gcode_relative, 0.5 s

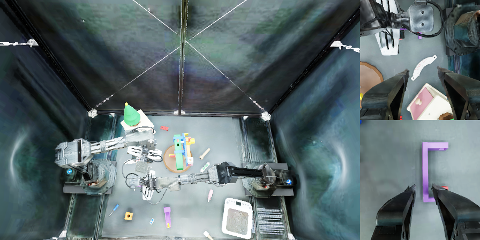R -52 206 49, 5 52 -86, 99 -12 -1, 21. L 36 191 266, -25 30 -92, 12 95 28, 40. Camera -217 19 1256, 44 -1 -90, 1 -100 2

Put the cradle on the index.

T1 G91 G1 X0.8 Y6.3 Z-11.4 A-0.2 B0.0 C0.0 S20.3
T2 G91 G1 X0.0 Y0.0 Z0.0 A0.0 B0.0 C0.0 S40.2
